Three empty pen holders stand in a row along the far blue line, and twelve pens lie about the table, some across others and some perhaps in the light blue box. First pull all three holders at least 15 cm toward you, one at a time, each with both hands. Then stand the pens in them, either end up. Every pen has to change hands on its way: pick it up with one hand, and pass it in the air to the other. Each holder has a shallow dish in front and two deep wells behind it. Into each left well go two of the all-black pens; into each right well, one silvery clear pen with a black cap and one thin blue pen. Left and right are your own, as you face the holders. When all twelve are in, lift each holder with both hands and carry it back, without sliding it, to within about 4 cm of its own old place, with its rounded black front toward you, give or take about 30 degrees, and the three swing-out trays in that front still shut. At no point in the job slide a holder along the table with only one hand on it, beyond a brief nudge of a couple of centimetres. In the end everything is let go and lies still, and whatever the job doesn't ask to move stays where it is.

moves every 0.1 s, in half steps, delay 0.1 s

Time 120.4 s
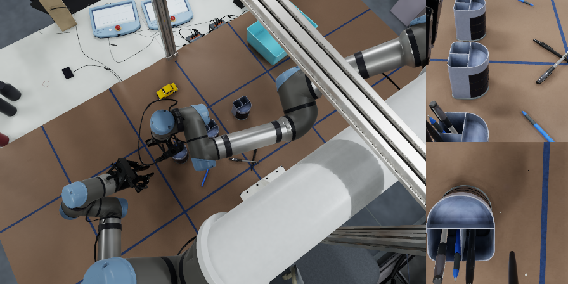C572 R449778342481597513416491447008 L441772309559571539555500416033

R507482519503502487492
R502488510
R499490504
R497490503
R497492503
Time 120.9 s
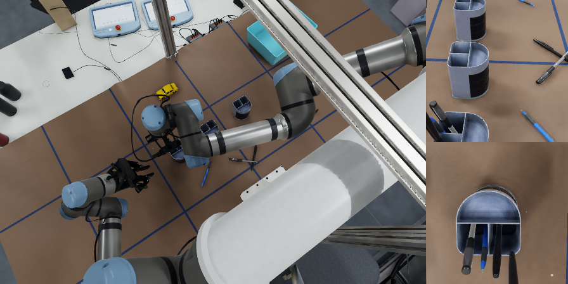C572 R451776346492599515415501448008 L441772309559571539555500416033

R497494500
hold
hold
hold
L496502502
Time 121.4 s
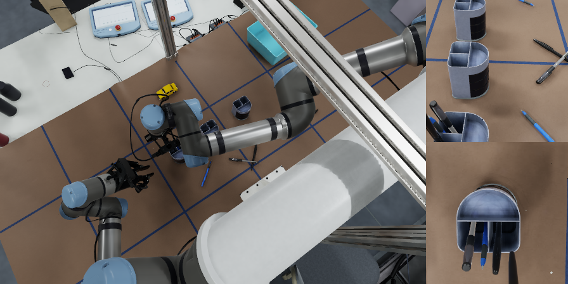C572 R451774346492598516415502448008 L440772309559571539555500416033

L488508511502498504500
L475516524502498510500
L460524539503496515500
L443536554504496524500
L424548564503496531500
L406560570502498538500
L387570570500500544500
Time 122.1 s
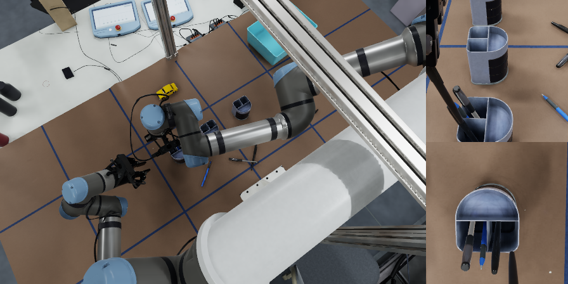C572 R450774346492598515415501448008 L435776313554574540556505417033

L371580565496502549500
L358588556492506553500
L347592544487508557500
L339594528481512557500
L336594510476516558500
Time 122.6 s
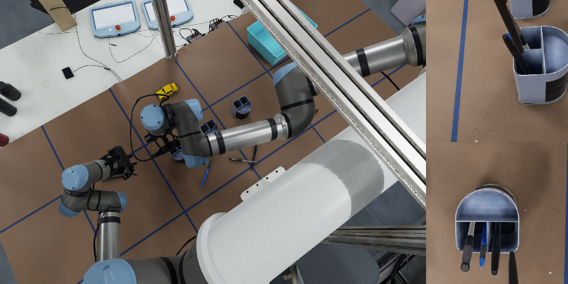C572 R450774346492598515415501448008 L418787323534585539552517416033

L336590491471520557500
L340584474465522554500
L348576458462524549500
L360566447459524544500
L374556440459524537500
